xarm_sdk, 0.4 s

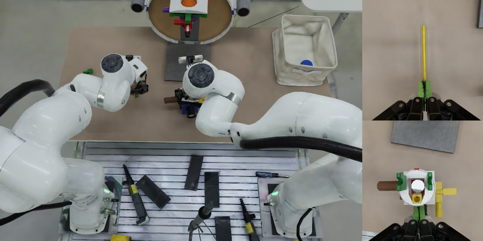R 325 4 161, 37 6 -93, 15 -99 0, 0. L 385 230 59, 24 -6 -97, 0 -100 6, 4. Camera -245 18 1165, 42 2 -91, 2 -100 -1
right.set_servo_cartesian([325.3, 4.4, 160.6, -179.8, -22.3, 8.8])
right.set_gripper_position(0)
left.set_servo_cartesian([385.1, 229.6, 58.6, 176.6, -14.0, 0.8])
left.set_gripper_position(37)

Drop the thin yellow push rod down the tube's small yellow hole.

right.set_servo_cartesian([325.3, 4.3, 160.6, -179.8, -22.3, 8.8])
right.set_gripper_position(4)
left.set_servo_cartesian([341.1, 211.1, 84.9, 170.0, -10.9, 11.1])
left.set_gripper_position(0)
